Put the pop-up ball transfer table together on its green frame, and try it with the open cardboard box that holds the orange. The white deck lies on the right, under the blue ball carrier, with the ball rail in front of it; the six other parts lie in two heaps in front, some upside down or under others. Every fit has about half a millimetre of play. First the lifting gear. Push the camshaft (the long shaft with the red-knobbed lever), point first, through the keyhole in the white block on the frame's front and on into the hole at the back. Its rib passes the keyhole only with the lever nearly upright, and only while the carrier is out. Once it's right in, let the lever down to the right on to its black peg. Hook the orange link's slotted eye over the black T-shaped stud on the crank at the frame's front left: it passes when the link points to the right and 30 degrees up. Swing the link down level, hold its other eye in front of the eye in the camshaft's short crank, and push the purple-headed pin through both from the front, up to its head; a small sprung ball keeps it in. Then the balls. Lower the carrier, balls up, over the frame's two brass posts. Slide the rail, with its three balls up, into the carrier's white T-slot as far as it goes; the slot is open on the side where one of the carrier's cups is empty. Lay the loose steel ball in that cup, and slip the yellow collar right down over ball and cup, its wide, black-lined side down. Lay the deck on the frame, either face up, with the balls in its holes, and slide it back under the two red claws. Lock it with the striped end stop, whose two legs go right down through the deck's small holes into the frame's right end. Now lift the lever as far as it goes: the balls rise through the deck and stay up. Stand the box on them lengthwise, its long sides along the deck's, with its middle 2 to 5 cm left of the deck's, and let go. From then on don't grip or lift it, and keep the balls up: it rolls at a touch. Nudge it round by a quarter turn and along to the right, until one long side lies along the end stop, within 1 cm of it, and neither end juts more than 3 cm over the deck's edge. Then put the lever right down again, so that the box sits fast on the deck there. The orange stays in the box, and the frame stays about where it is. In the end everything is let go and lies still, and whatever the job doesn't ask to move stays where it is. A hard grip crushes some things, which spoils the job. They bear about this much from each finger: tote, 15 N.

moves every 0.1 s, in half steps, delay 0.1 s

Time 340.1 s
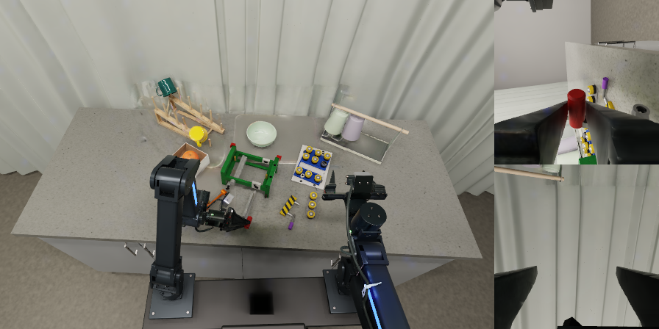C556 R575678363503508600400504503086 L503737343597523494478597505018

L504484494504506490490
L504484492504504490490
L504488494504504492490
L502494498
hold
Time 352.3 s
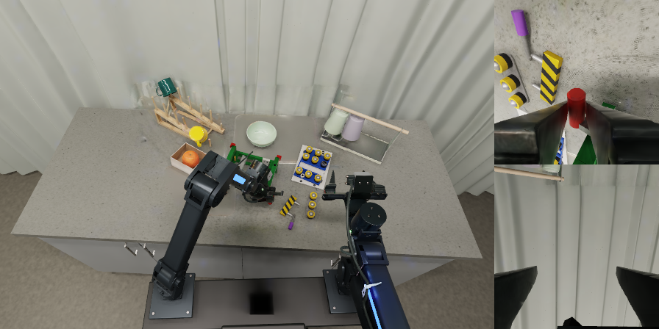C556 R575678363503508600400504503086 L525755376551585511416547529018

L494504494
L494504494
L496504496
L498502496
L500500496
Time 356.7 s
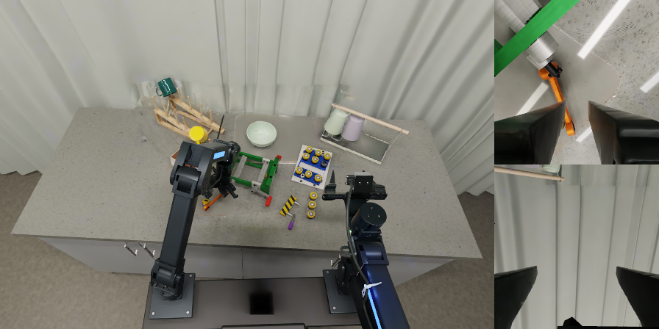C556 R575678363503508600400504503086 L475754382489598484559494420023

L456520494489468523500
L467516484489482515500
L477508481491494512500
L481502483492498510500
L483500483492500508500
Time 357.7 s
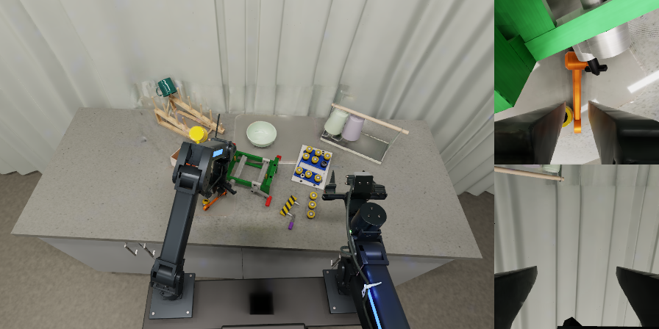C556 R575678363503508600400504503086 L469758383482596478574498432023

L496500496
hold
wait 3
L500508498
L500518498500502498500
L500522500
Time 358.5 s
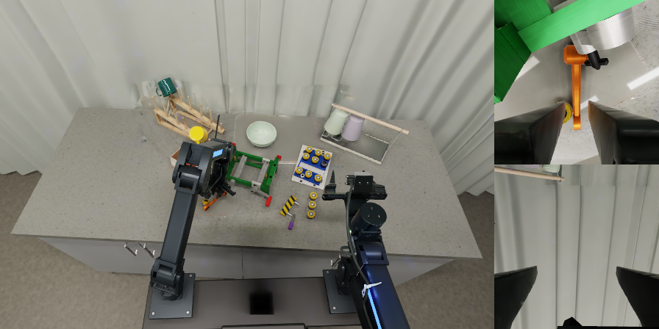C556 R575678363503508600400504503086 L468759382481595476574498432023

L500520502
L500516502
L500516500500502496500
L502510500
L502510500
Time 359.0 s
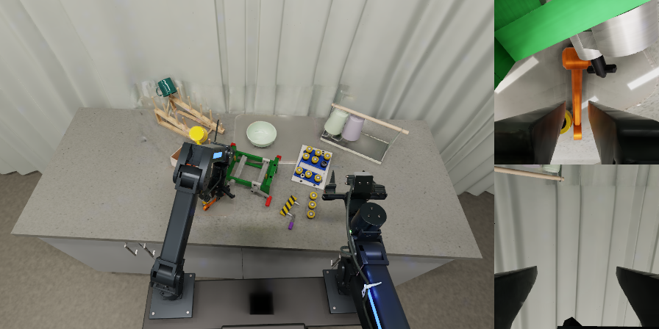C556 R575678363503508600400504503086 L467763381481595476574497432023

L504512500
L504510500502502498477
L504506502502502498477
L504502504502502498489
L504502504502502498491
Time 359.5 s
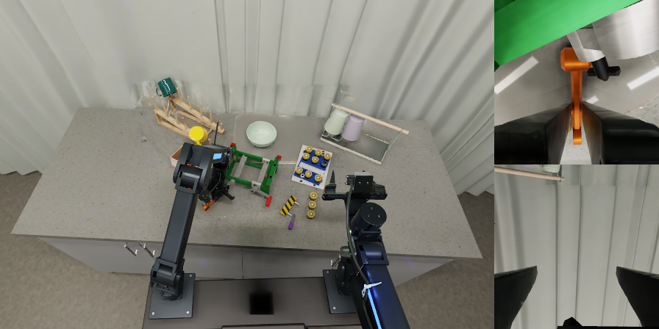C556 R575678363503508600400504503086 L467765380481595476573497432010

L504502504502502498491
L504502504502502498491
L504502504
L504502504
L504500504
L504502504
L504500504
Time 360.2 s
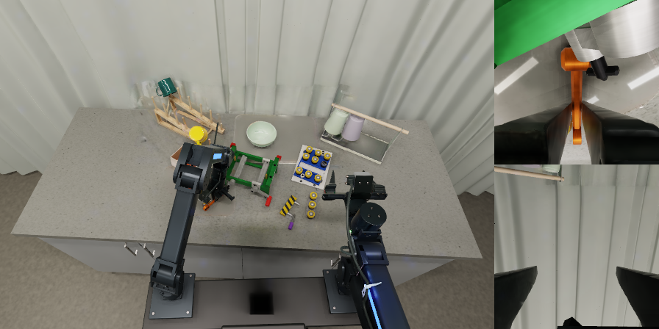C556 R575678363503508600400504503086 L467765380481595476573497432010

L504500504
L504500504
L504500504
L502500504
L502500502
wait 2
L500494502
L500486500
L500468500500500498491
L498450498498502498491
L491444488494516492491
L483446479493530486491
L479450475493548476491
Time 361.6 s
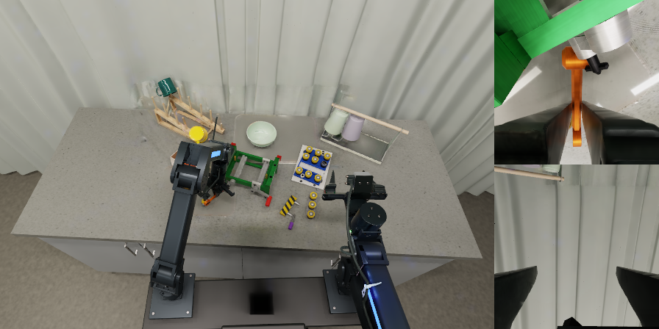C556 R575678363503508600400504503086 L469759383486597482569496427010

L479448469491562470491
L491458472496568468491
L509466480504570464491
L537476484510572466491
L555482485514570469491
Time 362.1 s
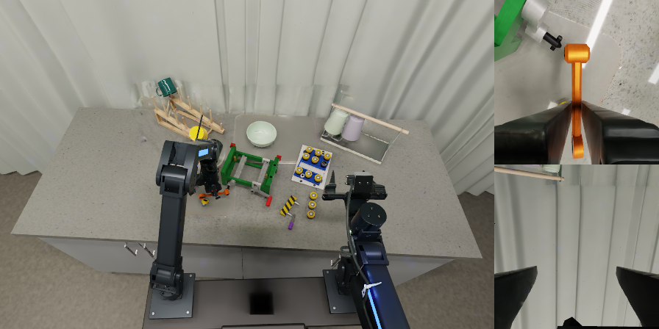C556 R575678363503508600400504503086 L470750380506599487520486403010

L575490488516570469491
L583492488515568471491
L570496497513556477491
L556496507511544483491
L529500511506526490491
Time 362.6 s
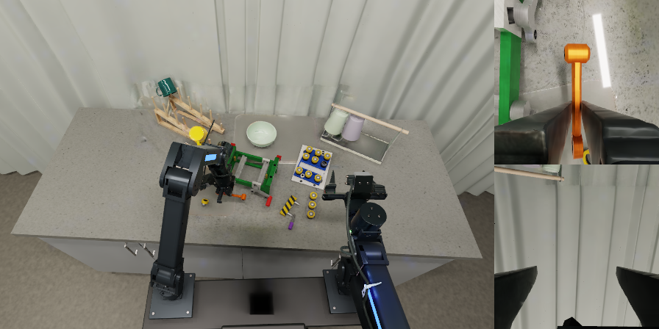C556 R575678363503508600400504503086 L488749380524597493472500404010

L512504509500512498491
hold
L494500494
L492498490
L492500490
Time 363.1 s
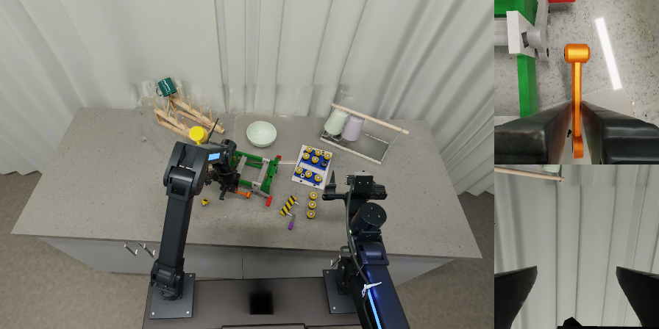C556 R575678363503508600400504503086 L490750382526596493467502406010

L492500494
L494500496
L496500498
hold
hold
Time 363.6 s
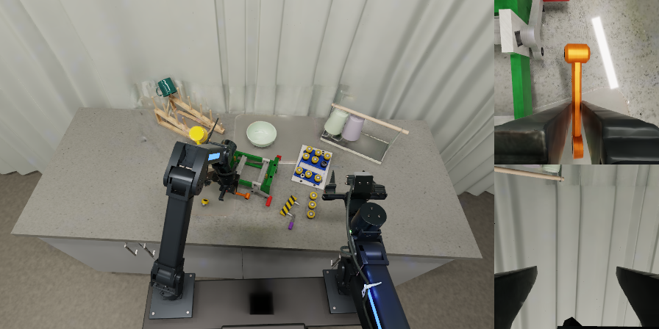C556 R575678363503508600400504503086 L489750381525596492467501406010

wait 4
L497514480498496506491
L496528460493492514491
L496536452491490518491
L500532460493490514491
L498528468495490512491
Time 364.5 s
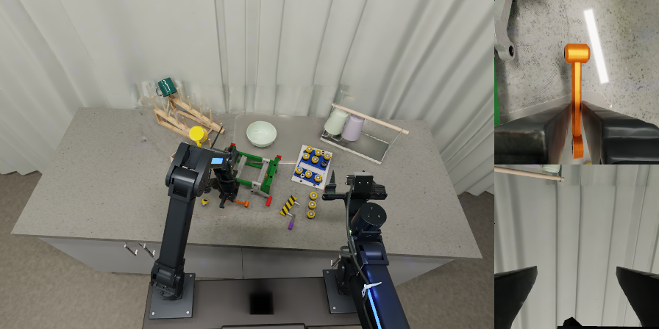C556 R575678363503508600400504503086 L488755373518598488470494405010

L497524474498490510491
L499522478498492510491
L499518482498494508491
L499516486498496506491
L498512490
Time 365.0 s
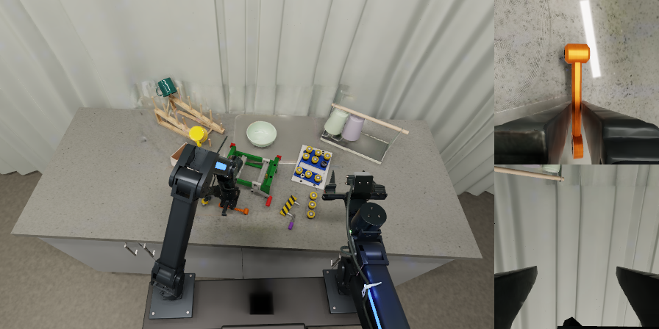C556 R575678363503508600400504503086 L487759368511598486476489404010

L500512492498498504491
L500514490
L501516488498498504491
L500516490
L500512494
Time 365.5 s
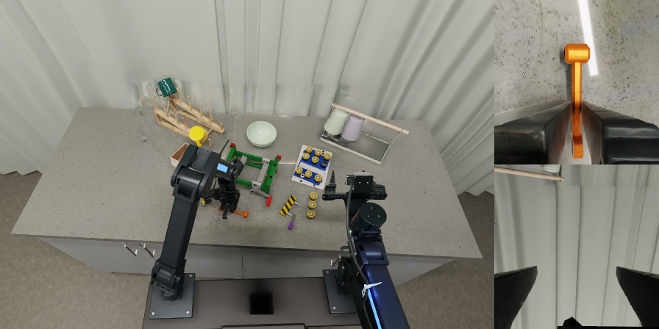C556 R575678363503508600400504503086 L487761366509598485477488403010

L500506496
L500504498
L500504498
hold
hold
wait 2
